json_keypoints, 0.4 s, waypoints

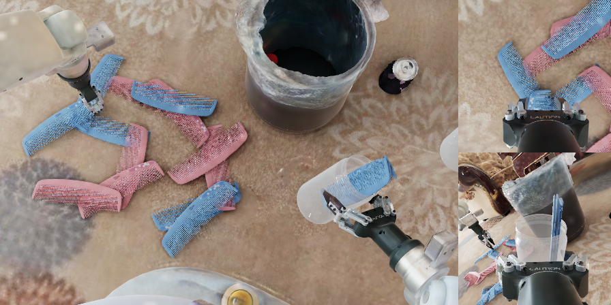R 426 -81 153, 48 79 -37, 62 -61 -50, 86. L 413 482 32, -4 2 -100, -50 -86 0, 58. Camera 107 6 1215, 26 12 -96, 41 -91 0
{"right": {"points": [368.3, -176.6, 197.7, 393.4, -49.1, 179.8, 459.0, -113.4, 127.1]}, "left": {"points": [417.9, 479.8, 152.3, 393.9, 448.5, 32.4, 433.1, 515.9, 32.3]}}

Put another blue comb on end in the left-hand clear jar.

{"right": {"points": [368.1, -176.8, 197.4, 406.1, -61.7, 169.5, 446.2, -101.0, 137.3]}, "left": {"points": [417.2, 482.1, 138.1, 392.9, 451.0, 18.3, 431.2, 518.1, 18.1]}}
